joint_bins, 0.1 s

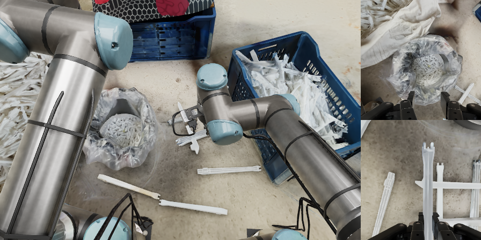R joints 105 -95 122 -117 -94 81, 372 -26 147, 2 -7 -100, 92 40 0, 15. L joints 78 -107 91 -74 -90 112, 373 300 413, 0 0 -100, 83 -56 0, 44. Camera -31 46 963, 47 3 -88, 6 -100 0

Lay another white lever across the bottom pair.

127 134 128 122 128 127 0 128 128 128 128 128 128 127
